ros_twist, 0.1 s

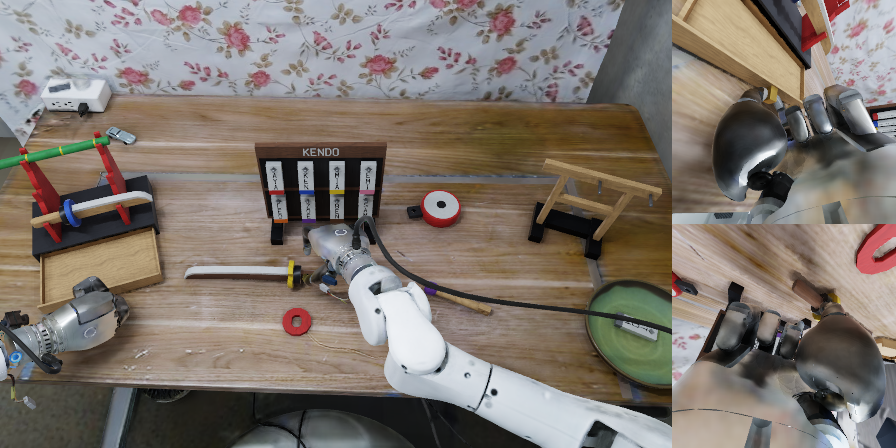R 511 19 62, 17 54 -83, -99 6 -16, 37, tips 29 -135 247, 29 -183 246, 29 -143 144, 51 -138 138, 63 -148 117. L 464 400 19, 83 26 -50, 30 -95 0, 12, tips -40 158 226, -39 180 226, -14 157 133, 6 160 130, 24 168 117. Camera 32 -28 877, 57 0 -82, -1 -100 0

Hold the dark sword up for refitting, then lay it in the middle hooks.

right_twist: {linear: {x: 0.000, y: 0.000, z: 0.000}, angular: {x: 0.00, y: 0.00, z: 0.00}}
right_gripper: {position: 0.036}
right_thumb: {thumb_x: 0.000, thumb_y: 0.000, thumb_z: 0.000}
right_index: {index_x: 0.000, index_y: 0.000, index_z: 0.000}
right_middle: {middle_x: 0.000, middle_y: 0.000, middle_z: 0.000}
right_ring: {ring_x: 0.000, ring_y: 0.000, ring_z: 0.000}
right_little: {little_x: 0.000, little_y: 0.000, little_z: 0.000}
left_twist: {linear: {x: 0.141, y: 0.044, z: 0.000}, angular: {x: 0.00, y: 0.00, z: 0.00}}
left_gripper: {position: 0.000}
left_thumb: {thumb_x: 0.000, thumb_y: 0.000, thumb_z: 0.000}
left_index: {index_x: 0.000, index_y: 0.000, index_z: 0.000}
left_middle: {middle_x: 0.000, middle_y: 0.000, middle_z: 0.000}
left_ring: {ring_x: 0.000, ring_y: 0.000, ring_z: 0.000}
left_little: {little_x: 0.000, little_y: 0.000, little_z: 0.000}
